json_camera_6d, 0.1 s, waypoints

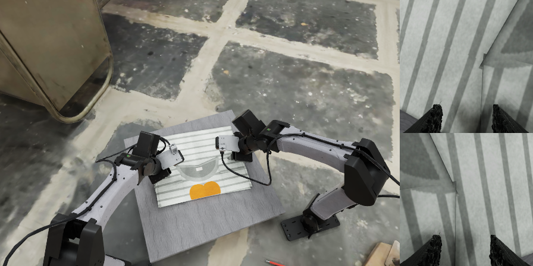R 115 73 948, -40 30 87, 1 -94 33, 43. L -129 121 916, 23 14 96, 48 84 -24, 42. Camera 939, 0 -55 -83
{"right": {"position": [0.115, 0.073, 0.948], "rotation": [-0.916, -0.137, -0.378, 0.007, -0.945, 0.328], "gripper": 0.043}, "left": {"position": [-0.129, 0.121, 0.916], "rotation": [0.847, -0.516, -0.126, 0.479, 0.845, -0.240], "gripper": 0.042}}

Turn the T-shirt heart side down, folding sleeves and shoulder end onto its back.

{"right": {"position": [0.115, 0.054, 0.915], "rotation": [-0.918, -0.127, -0.375, -0.003, -0.946, 0.325], "gripper": 0.043}, "left": {"position": [-0.129, 0.108, 0.883], "rotation": [0.858, -0.503, -0.109, 0.463, 0.847, -0.260], "gripper": 0.043}}
